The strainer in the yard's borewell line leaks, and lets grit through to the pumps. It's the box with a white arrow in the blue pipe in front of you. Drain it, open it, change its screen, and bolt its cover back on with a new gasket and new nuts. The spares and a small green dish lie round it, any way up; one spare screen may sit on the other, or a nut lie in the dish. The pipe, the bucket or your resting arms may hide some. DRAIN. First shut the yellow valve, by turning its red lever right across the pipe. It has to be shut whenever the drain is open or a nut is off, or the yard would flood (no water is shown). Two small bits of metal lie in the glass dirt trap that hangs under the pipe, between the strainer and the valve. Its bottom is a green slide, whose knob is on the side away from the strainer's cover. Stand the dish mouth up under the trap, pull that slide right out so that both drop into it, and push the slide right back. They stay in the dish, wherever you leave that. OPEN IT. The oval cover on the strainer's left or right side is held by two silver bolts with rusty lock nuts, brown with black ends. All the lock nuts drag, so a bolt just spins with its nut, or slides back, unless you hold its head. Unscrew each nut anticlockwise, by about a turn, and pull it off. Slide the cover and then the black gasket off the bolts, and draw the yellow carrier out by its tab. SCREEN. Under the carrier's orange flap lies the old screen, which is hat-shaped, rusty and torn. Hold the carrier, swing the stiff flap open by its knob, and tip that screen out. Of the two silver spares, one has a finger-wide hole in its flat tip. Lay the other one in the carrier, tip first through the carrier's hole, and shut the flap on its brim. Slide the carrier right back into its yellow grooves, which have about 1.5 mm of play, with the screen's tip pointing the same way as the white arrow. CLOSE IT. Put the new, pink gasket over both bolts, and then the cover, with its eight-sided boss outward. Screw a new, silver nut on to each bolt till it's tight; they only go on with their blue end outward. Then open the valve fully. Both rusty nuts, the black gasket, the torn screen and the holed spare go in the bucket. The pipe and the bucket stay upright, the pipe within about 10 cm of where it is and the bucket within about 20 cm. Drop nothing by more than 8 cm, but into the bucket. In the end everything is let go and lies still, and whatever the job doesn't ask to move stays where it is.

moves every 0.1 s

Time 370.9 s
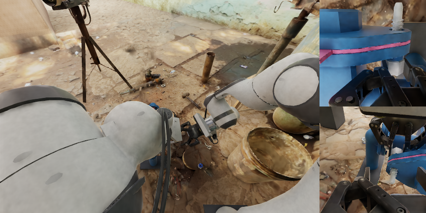C550 R527674329416549478472496596074e583536288 L502690332497600507503507400029e473539259

R530494459507498480474
R530498461507499481477
R533503462508499481488
R534506464510499481500
R532506470510499483500
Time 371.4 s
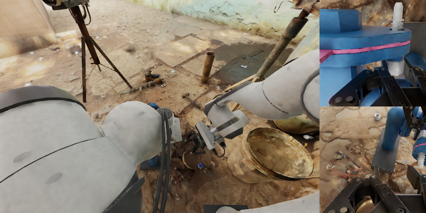C550 R537678315430569481471496595050e578527275 L502690332497600507503507400029e473539259

R533511474511498482500
R534516480511498480500
R528514486510498483500
R527518491509496483500
R528522495509495482500
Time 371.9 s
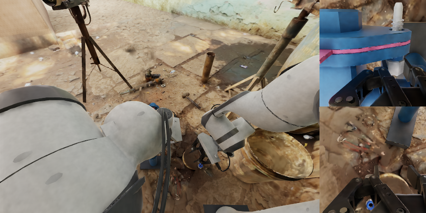C550 R549686307449585488468494594050e575524270 L502690332497600507503507400029e473539259

R523519499508496485500
R523525500507495484500
R525532502507494482500
R522530503506494484500
R522534504505493483500
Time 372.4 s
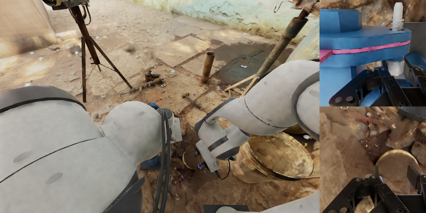C550 R558695305471595493462495592050e571528276 L502690332497600507503507400029e473539259

R521535508505494484500
R520534510504494485500
R512527510503495490500
R510525511502496491500
R509522512503496492500
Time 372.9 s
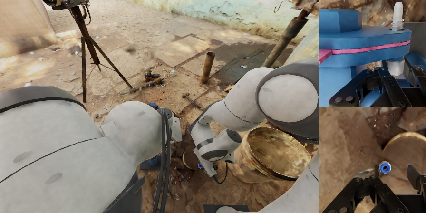C550 R565704304487599496458498591050e568536287 L502690332497600507503507400029e473539259

R509520512503496492500
R509519513503496493500
R510517513503496494500
R510515513502496494500
R508513513502496495500
